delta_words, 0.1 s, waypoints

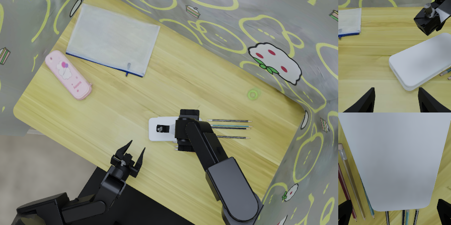R 79 1225 57, 19 98 2, 6 -3 100, 98. L -113 1186 -2, 45 42 79, 87 1 -50, 49. Camera 1278, 0 99 10, 100 0 0

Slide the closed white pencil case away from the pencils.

R left 4 down 2 away 2 tipaway 0 open 2 L down 1 near 1 tipaway 0 open 1
